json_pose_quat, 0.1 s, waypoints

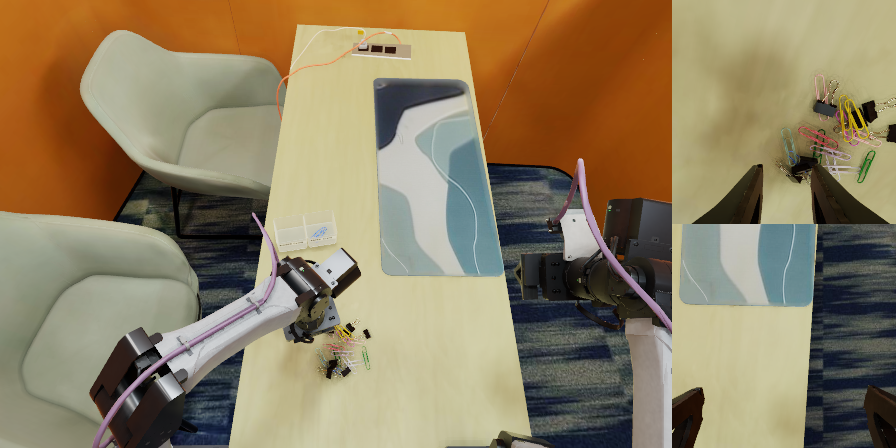R 278 -351 295, 46 0 -89, 2 -100 1, 90. L 244 43 100, 3 -1 -100, 31 -95 2, 25. Camera 24 2 899, 50 -1 -87, -1 -100 1
{"right": {"position": [0.278, -0.351, 0.295], "rotation": [0.004, 0.972, 0.010, 0.236], "gripper": 0.090}, "left": {"position": [0.244, 0.043, 0.100], "rotation": [0.007, 0.987, 0.157, 0.015], "gripper": 0.025}}

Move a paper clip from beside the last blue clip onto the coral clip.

{"left": {"position": [0.210, 0.038, 0.075], "rotation": [0.004, 0.974, 0.226, 0.006], "gripper": 0.028}}
